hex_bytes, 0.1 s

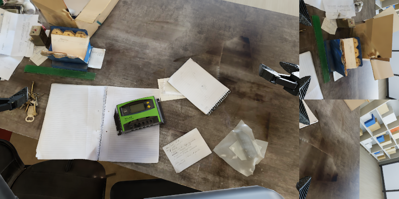R 406 642 380, -37 48 80, 92 29 25, 95. L -426 618 294, 26 58 77, 94 2 -33, 95. Camera 800, 0 94 35, 100 0 0

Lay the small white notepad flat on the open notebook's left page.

75C78B8448157AB882000800800800800800800000
